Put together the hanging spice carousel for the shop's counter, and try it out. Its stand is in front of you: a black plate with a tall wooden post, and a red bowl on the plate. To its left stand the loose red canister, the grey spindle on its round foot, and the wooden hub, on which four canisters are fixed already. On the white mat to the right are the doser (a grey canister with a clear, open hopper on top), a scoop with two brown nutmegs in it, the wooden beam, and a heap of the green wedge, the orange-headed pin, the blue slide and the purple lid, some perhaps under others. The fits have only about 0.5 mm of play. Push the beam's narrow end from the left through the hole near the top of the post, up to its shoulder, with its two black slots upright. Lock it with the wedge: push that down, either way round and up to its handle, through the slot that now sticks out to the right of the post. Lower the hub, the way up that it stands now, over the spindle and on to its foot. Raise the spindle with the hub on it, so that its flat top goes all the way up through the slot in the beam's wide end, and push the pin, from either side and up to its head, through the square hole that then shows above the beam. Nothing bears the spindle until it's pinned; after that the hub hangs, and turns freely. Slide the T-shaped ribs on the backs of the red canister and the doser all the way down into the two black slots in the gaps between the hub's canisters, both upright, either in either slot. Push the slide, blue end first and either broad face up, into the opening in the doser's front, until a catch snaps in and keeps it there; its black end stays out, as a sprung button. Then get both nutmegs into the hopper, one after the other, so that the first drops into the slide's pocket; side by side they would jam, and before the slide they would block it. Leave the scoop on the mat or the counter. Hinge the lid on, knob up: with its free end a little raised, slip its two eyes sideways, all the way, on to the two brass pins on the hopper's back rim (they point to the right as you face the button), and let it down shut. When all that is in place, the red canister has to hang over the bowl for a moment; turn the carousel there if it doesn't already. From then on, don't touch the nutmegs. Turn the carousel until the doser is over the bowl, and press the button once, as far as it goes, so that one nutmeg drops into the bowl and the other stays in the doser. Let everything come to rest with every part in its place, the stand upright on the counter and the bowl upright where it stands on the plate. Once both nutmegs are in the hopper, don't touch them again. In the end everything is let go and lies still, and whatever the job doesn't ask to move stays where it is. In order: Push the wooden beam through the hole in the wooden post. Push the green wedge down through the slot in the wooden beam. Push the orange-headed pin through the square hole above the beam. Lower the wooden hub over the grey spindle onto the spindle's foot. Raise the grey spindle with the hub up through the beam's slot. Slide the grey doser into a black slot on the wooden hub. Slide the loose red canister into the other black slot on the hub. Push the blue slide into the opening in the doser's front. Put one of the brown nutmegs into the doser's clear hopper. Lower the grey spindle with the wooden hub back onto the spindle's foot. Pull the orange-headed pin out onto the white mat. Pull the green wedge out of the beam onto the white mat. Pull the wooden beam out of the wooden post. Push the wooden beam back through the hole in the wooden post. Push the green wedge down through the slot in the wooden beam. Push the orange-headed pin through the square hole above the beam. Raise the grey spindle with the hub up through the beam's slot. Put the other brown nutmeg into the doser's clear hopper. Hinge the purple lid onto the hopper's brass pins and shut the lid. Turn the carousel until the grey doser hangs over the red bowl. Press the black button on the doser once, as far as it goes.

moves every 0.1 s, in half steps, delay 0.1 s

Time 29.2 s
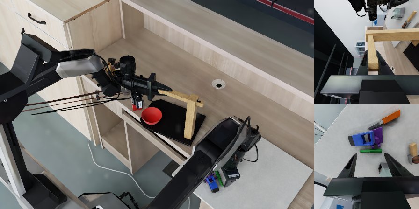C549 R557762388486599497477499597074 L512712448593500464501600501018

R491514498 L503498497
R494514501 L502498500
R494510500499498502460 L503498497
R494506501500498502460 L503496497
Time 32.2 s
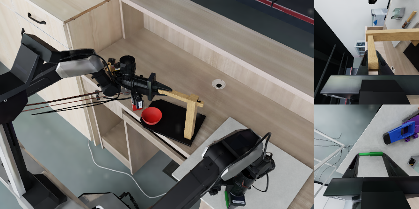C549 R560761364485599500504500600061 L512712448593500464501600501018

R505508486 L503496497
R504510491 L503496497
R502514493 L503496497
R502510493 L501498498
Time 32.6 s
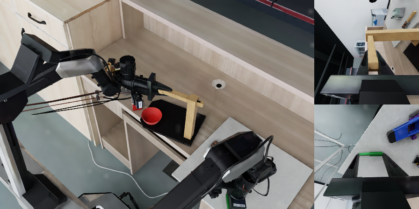C549 R560763363485599501505500600061 L512712448593500464500600501018

R502508493 L503496497
R503506495 L503496497
R503504495500502502516 L503496497
R503502495500502502516 L503498497
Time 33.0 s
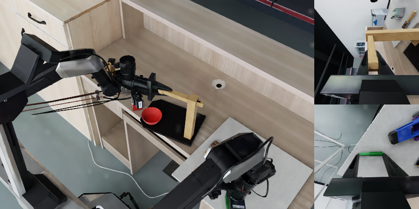C549 R560764363485599501505500600062 L512712448593500464500600501018

R505500495500502500513 L503498497
R505498495 L503496497
R505498495 L503496497
R505496495 L503496497
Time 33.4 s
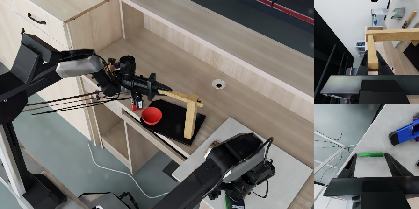C549 R560765363485599501505500600075 L512712448593500464500600501018

R505498495 L503496497
R503498497 L503498497
L503498497
L503496497
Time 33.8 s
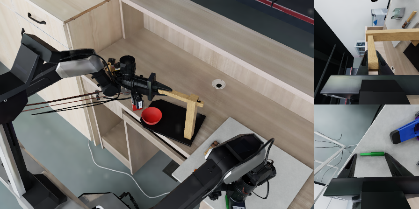C549 R560765362485599501506500600075 L512712448593500464500600501018

L503496497
L503496497
L503498497
L503498497
L503496497
R504462501500506500500 L502496500
R509424504500512498500 L501498498
R510434508498524492495 L503498497
R512464514497534488495
R500490510494534493493 L503496497
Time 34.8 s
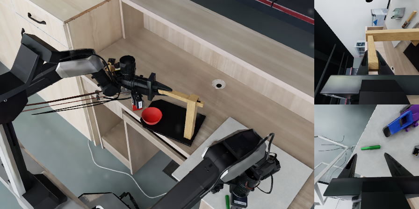C549 R562755363488599502524501597071 L512712448593500464500600501018

R492500508493534496495 L503496497
R493500512495534495492 L503498497
R495496512495534495494 L503498497
R497496511495534495493 L503496497
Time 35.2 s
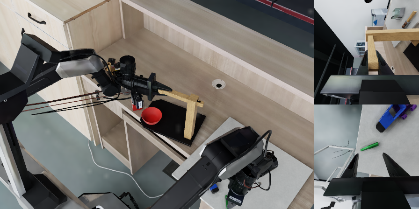C549 R561755364491600500549505587062 L512712448593500464500600501018

R497496511494534493495 L503496497
R497498511494534493492 L503496497
R495496512495532495494 L503498497
R497496511495534495493 L503496497
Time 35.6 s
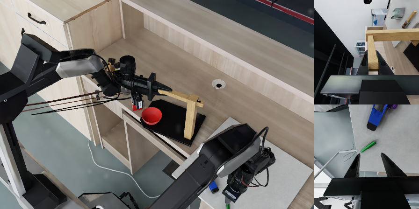C549 R561754365494600497571506570053 L512712448593500464500600501018

R499496513494534493495 L503496497
R497496513494534493492 L503498497
R497496513495534495494 L503498497
R497496513495534495493 L503496497
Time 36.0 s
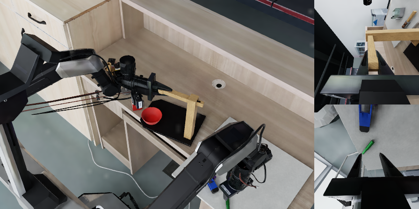C549 R561754366497600494588505548044 L512712448593500464500600501018

R497498511495534495495 L503496497
R497500511493532496493 L503496497
R497500511493534496495 L503498497
R497502513495534495492 L503496497
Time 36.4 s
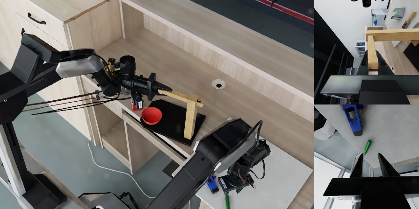C549 R562753368499600491597503522036 L512712448593500464500600501018

R495502512495534495494 L503496497
R496500509493532496492 L503496497
R496500509493528496495 L503498497
R496502509495516497500 L503498497
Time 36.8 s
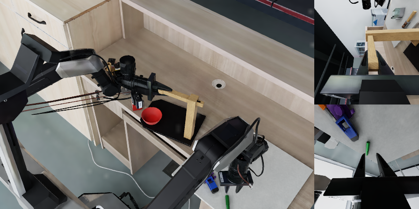C549 R562752369500599487600499497026 L512712448593500464500600501018

R496504507498506500500 L502496500
R495504505 L503496497
R497504503 L503496497
R497504503 L501498498
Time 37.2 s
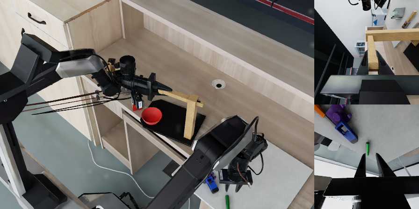C549 R562752369500599486600499494026 L512712448593500464500600501018

R497504503 L503498497
R497504503 L503498497
L503496497
L503496497
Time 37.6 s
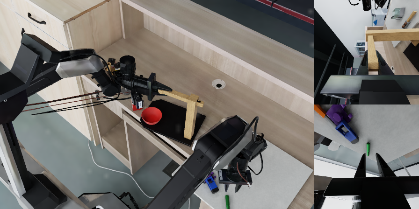C549 R561752370500599486600500495026 L512712448593500464500600501018

L503496497
L503496497
R498520499 L501498498
R495536497 L503498497
R490542494 L503498497
R487540491 L503496497
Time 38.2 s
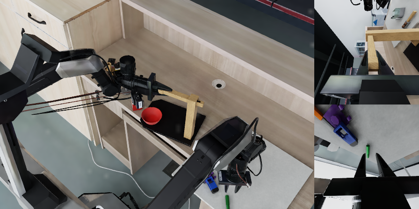C549 R561756370500599486600499495026 L512712448593500464500600501018

R492530494 L503496497
R495522497 L503496497
R495518497 L503496497
R497518497 L503498497
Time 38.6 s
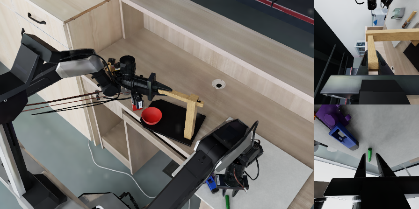C549 R560761369500599486600499495026 L512712448593500464500600501018

R497518495 L503498497
R497516495 L503496497
R497514495 L503496497
R499514494 L503496497
